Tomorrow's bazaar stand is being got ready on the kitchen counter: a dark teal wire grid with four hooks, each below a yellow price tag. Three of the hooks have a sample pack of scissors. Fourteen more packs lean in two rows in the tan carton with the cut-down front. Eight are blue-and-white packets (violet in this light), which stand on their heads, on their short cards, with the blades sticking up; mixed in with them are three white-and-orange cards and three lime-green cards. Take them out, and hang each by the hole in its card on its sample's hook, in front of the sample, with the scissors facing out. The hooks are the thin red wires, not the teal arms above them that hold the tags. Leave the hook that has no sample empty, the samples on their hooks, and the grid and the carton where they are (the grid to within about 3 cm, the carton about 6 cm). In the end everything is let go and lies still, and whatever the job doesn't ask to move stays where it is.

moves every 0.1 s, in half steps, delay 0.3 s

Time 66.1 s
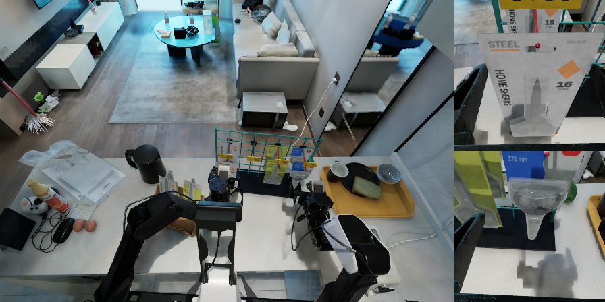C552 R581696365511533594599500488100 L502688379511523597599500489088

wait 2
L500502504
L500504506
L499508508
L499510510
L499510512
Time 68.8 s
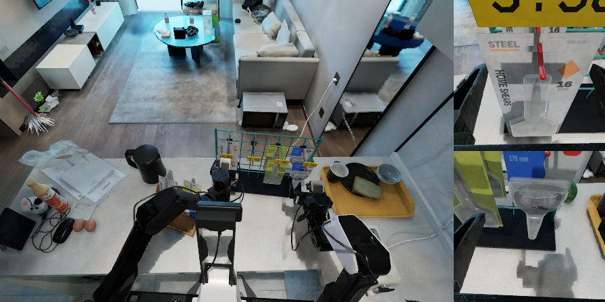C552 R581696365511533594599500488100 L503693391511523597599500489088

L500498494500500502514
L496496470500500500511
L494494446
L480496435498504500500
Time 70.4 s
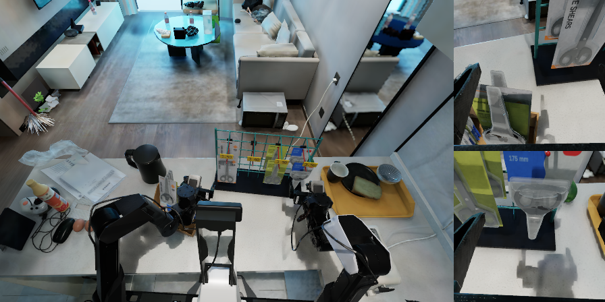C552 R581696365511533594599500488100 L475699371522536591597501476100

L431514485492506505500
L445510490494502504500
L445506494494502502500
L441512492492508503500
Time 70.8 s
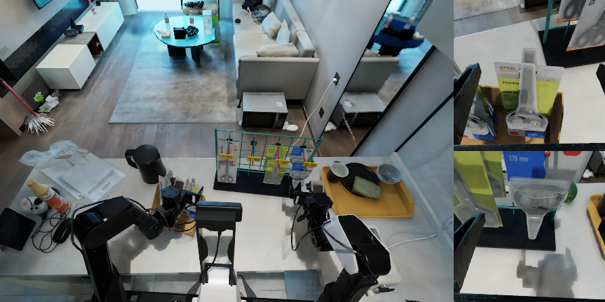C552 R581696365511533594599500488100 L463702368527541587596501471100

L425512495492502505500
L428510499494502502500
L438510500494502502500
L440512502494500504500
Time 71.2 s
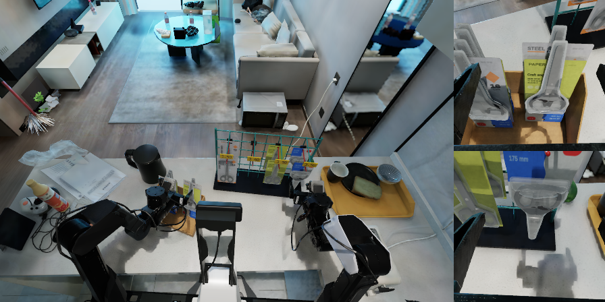C552 R581696365511533594599500488100 L452704367529546584594500467100

L450510507496502502500
L457508511496500502500
L470506508
L481504511
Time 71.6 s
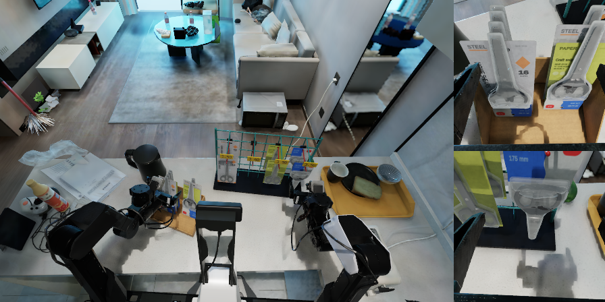C552 R581696365511533594599500488100 L442707367532549581593500463100

L485504513
L485506513
L489508513
L491506513
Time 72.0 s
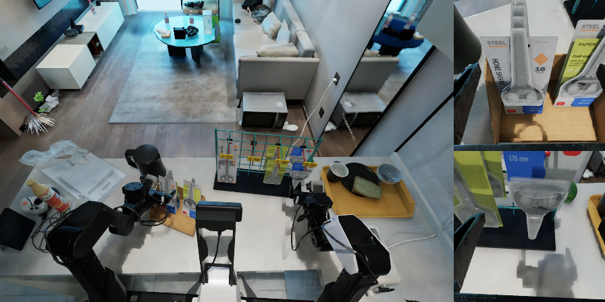C552 R581696365511533594599500488100 L437707370531550581593500464100

L493504513
L493504511
L495506508
L496506504
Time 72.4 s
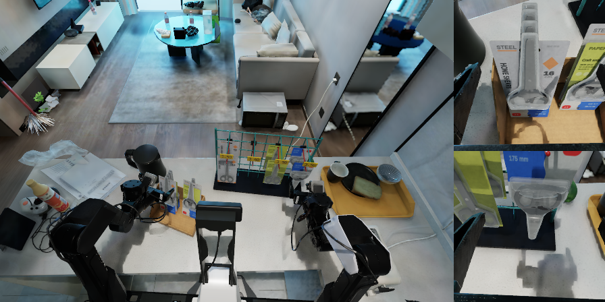C552 R581696365511533594599500488100 L436708372531550581593500464100

L498504502
hold
hold
hold
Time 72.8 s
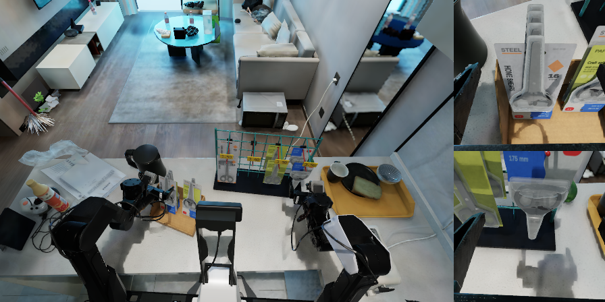C552 R581696365511533594599500488100 L435708373531550581593500464100

hold
L502502502500502500460
L504502504500502500460
L503504508500500500462
L505506510500500500481
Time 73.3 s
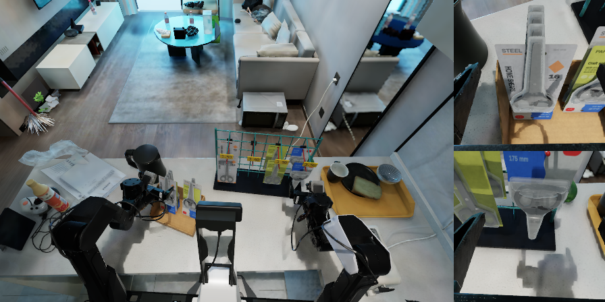C552 R581696365511533594599500488100 L435708373532550581593500464085

L505508512500500500493
L505506512
L507504512
L509504511
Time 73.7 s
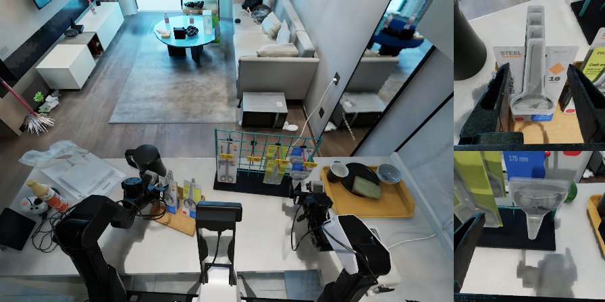C552 R581696365511533594599500488100 L436710375532550580593500463048

L507506510
L507506510
L507504510
L507502510
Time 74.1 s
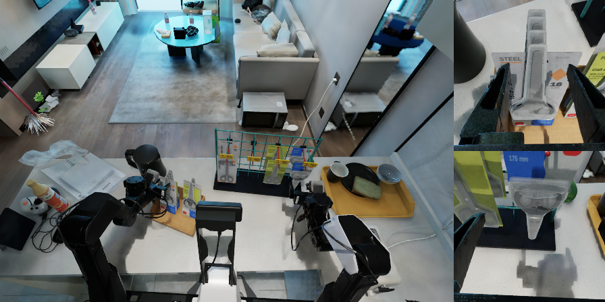C552 R581696365511533594599500488100 L436711377532550581593500463048

L504502506
hold
hold
hold
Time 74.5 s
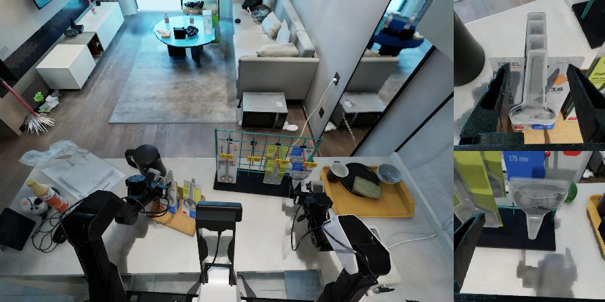C552 R581696365511533594599500488100 L437712378532550580593500463048

hold
L502498500500498498460
L502498500500498500460
L502498500500500500467
L500500500500500500482
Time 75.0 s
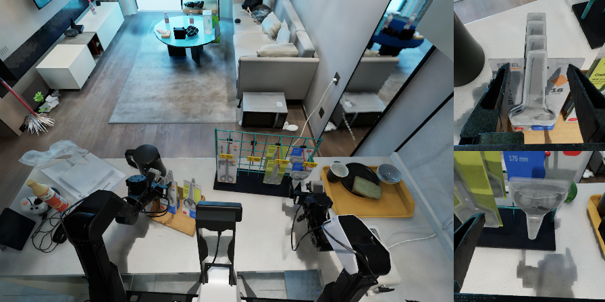C552 R581696365511533594599500488100 L437712379532550581593500464033

L500498500500500500482
L500500500500500500482
R490500499501502510500 L493474488
R480500497499506518500 L488448475
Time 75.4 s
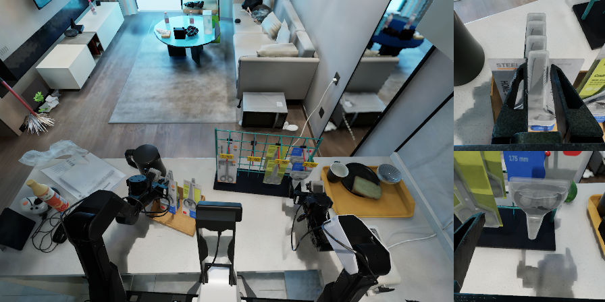C552 R581696365511533594599500488100 L437712379531550581593500464019

R474500496499506520500 L486424469
R472494498501506522500 L486416471506498498490
R472496498501506522500 L488420471504498496490
R480496499501502512500 L493446480
R474498498499504518500 L505448482499492486490
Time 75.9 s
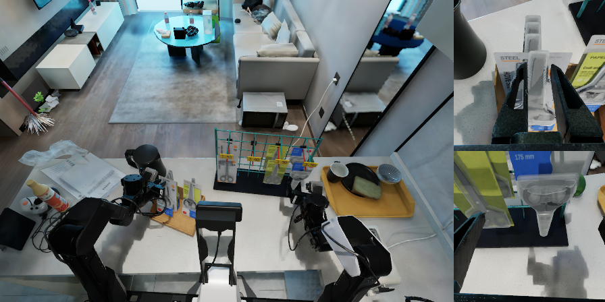C552 R577696364511535593597514483100 L436702373531552580593499464019

R466496496500510530500 L518446475494484474490
R458494497500510534500 L533460478494484470490
R456494495500510534500 L539476489496486468490
R456496495500508532500 L540494491492486466490
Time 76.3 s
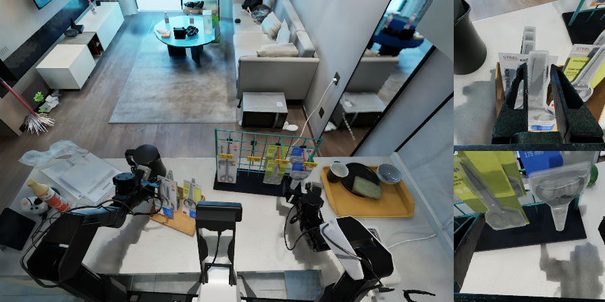C552 R572696363511537592593530477100 L436693368531552580595488471019

R454498495500508532500 L540500491490484469490
R456500495500510532500 L542498493490484469490
R454498495500508532500 L544498493492486468490
R454500495500508534500 L542498493492486468490
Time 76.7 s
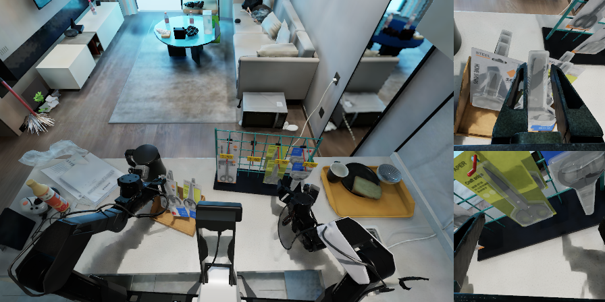C552 R564696362509539592580552470100 L443689366532548582592464485019

R452500495500510534500 L542498491490484467490
R450500495498510532500 L542496493492484466490
R447500494498508532500 L544494495492486468490
R447498494500508532500 L544500497492486468490
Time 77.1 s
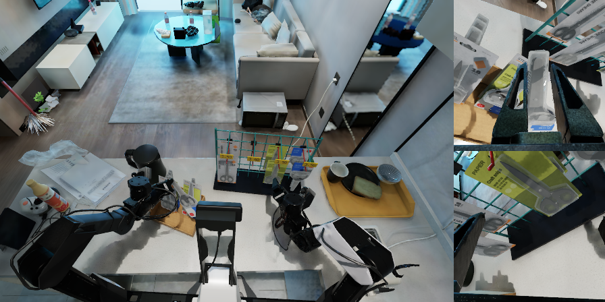C552 R556695361507540591561571464100 L450688365532546583582442500019

R445500494500510532500 L546504497492484468490
R445502494500510532500 L548510501492484468490
R445502494500508532500 L550516501490486467490
R451500493500506528500 L550520505490484467490
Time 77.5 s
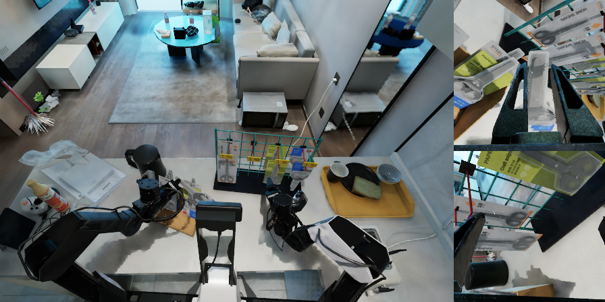C552 R546695359504541591539583460100 L458688364532543584565425514019

R456500495500506524500 L551518507492484468490
R462500497499506522500 L553518506492486468490
R466502496499506520500 L550520505490484469490
R472502496499504516500 L550518505490484469490
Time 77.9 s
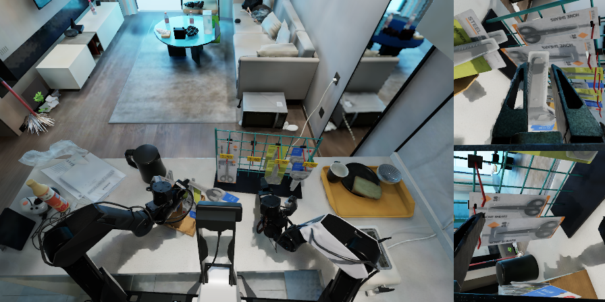C552 R537694358501541591517590459100 L467691365531542585542413527019

R476502496499502512500 L552518504492484466490
R482500497499502510500 L548516505494486470490
R484500499499502508500 L546516505494488474490
R491504511 L540510503495490482490
